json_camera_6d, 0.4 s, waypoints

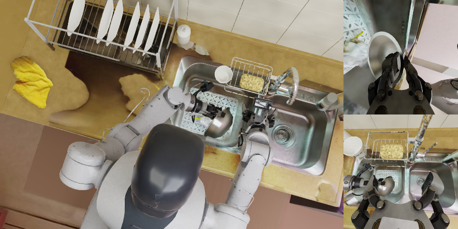R 343 -29 1674, 18 -69 70, 97 23 -2, 121. L 217 1 1863, 89 30 35, 39 -9 -92, 11. Camera 1831, 0 -15 -99
{"right": {"position": [0.343, -0.029, 1.674], "rotation": [0.145, -0.689, -0.710, 0.973, 0.230, -0.024], "gripper": 0.121}, "left": {"position": [0.217, 0.001, 1.863], "rotation": [0.245, -0.950, 0.196, 0.391, -0.088, -0.916], "gripper": 0.011}}

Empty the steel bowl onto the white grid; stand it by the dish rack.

{"right": {"position": [0.343, -0.029, 1.674], "rotation": [0.145, -0.689, -0.710, 0.973, 0.230, -0.024], "gripper": 0.121}, "left": {"position": [0.208, -0.008, 1.862], "rotation": [0.197, -0.944, 0.264, 0.394, -0.170, -0.903], "gripper": 0.000}}
